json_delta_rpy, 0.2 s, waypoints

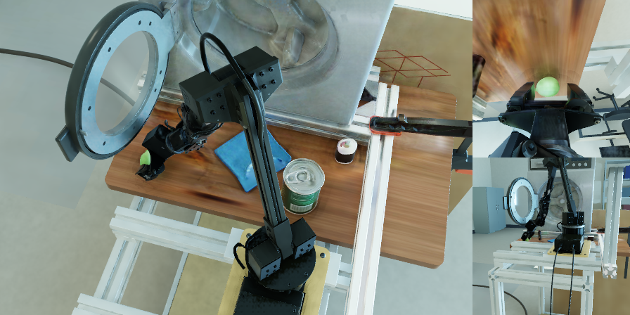R 149 269 30, -3 58 -81, -100 4 6, 50. Camera -269 -17 864, 48 14 -86, 28 -96 -1

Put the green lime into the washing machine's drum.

{"arm": {"position": {"x": 0.3, "y": 3.0, "z": -7.5}, "rotation": {"roll": -0.1, "pitch": 0.5, "yaw": 0.0}, "grip": 0.95}}
